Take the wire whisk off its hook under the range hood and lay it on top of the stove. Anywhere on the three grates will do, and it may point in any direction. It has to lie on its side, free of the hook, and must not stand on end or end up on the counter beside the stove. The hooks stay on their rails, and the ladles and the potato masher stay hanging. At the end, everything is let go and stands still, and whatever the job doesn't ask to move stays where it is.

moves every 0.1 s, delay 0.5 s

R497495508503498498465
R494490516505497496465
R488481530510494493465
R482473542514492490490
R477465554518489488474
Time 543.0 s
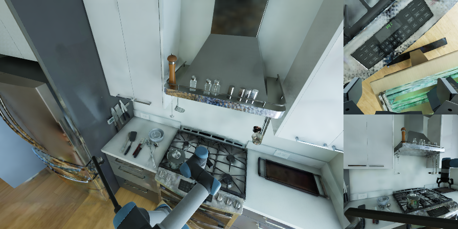C539 R546758393501600503546502411085

R474459563521487486488
R471455568523486485500
R470453571524486484500
R469452572525486484500
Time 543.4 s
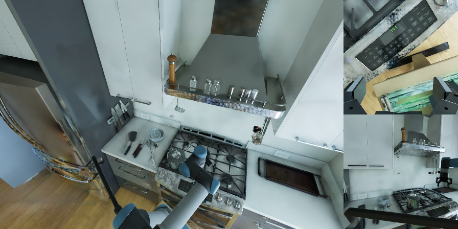C539 R545756397504600506548504412069

R468452573525486484500
R468452573525485484500
R468452573525485484500
R468452573525485484500
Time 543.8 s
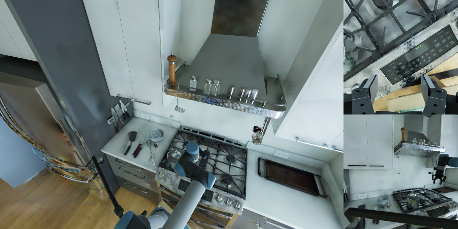C539 R540747411514596523557511419050

R468452573525485484500
R468452573525485484500
R467452573524486484500
R467452572524486483500
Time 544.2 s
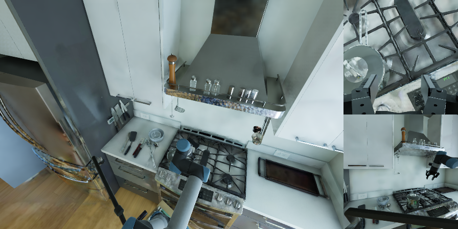C539 R533736429523587545569519430050

R467452572524486483500
R467452572524486483500
R468452572525485483500
R468452572525485483500
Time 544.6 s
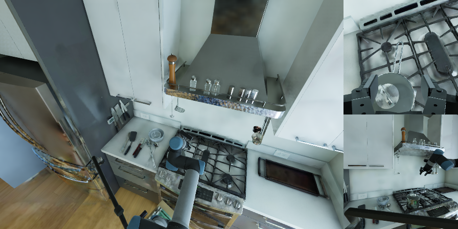C539 R527726444526574562578522441050

R468452572525485483500
R467452571525485483500
R467453571524485484500
R468455568523486484500
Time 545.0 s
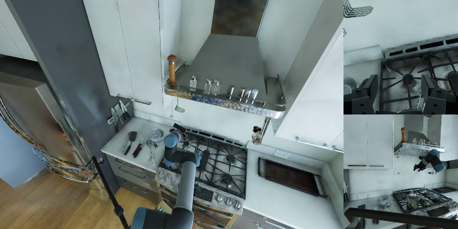C539 R518712464527553580588520457050

R470458565522487485500
R474464556519489487500
R477469549517490489500
R482477538513492491500
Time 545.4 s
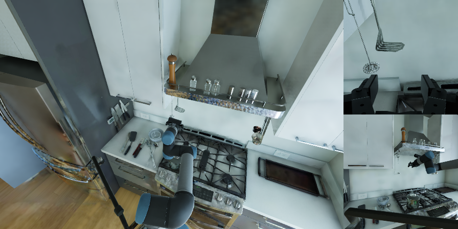C539 R511700481522531592595514473050

R486483529510494493500
R490490519506496495500
R494495512503498497500
R496498507
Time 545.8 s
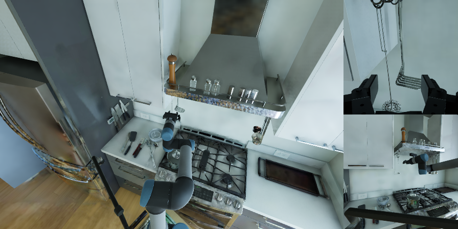C539 R504690497514511598599506485050

R498500504
R499501502
R499502501
R499502501
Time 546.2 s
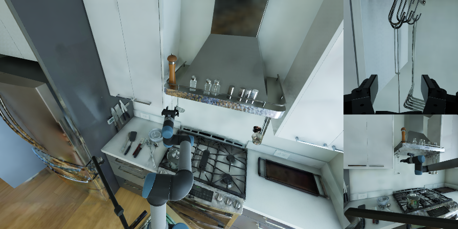C539 R501684504509501600600501491050

R499502501
hold
hold
hold
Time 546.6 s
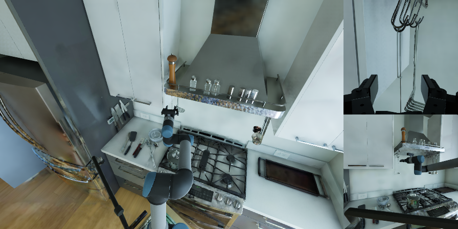C539 R500684506509500600600500491050

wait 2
R502498507
R504495523500503500500
R506492544500507500500
R507491561500510500500
R506492567501511500500
R504494559501510500500
R502496542500507500500
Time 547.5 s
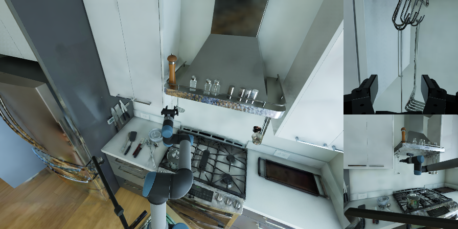C539 R500684506509501600600500491050

R501498525500504500500
R501499513
R500500506
R500500503
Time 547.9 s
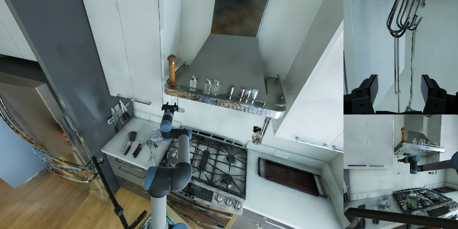C539 R501682517514501599599500486050

hold
hold
R500500500500500500460
R501501499500500500460
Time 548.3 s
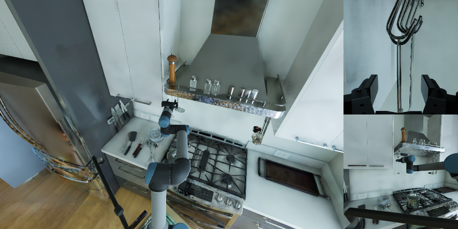C539 R502681527520500598598500480050

R501500499500500500460
hold
R501500499500500500460
R501500499500500500473
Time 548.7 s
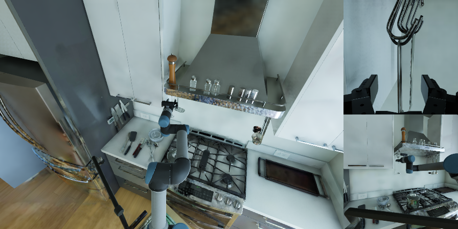C539 R502681527520500598598500480050

R501500499500500500488
R501500499500500500490
R501498501500500500494
R502497503
